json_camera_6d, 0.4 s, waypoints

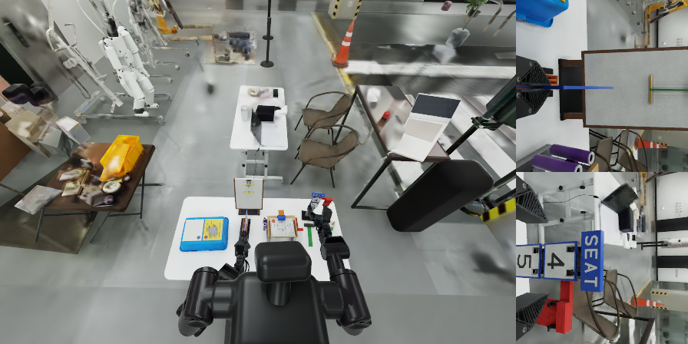R 371 210 1290, 6 -52 85, 100 6 -3, 80. L -88 399 1331, 7 -52 85, 100 7 -3, 4. Camera 1420, 2 -62 -79
{"right": {"position": [0.371, 0.210, 1.290], "rotation": [0.040, -0.852, -0.522, 0.997, 0.065, -0.030], "gripper": 0.080}, "left": {"position": [-0.088, 0.399, 1.331], "rotation": [0.046, -0.850, -0.525, 0.997, 0.073, -0.032], "gripper": 0.004}}

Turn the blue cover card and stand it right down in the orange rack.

{"right": {"position": [0.373, 0.202, 1.301], "rotation": [0.052, -0.852, -0.521, 0.994, 0.095, -0.057], "gripper": 0.081}, "left": {"position": [-0.088, 0.398, 1.332], "rotation": [0.052, -0.848, -0.527, 0.996, 0.082, -0.033], "gripper": 0.000}}
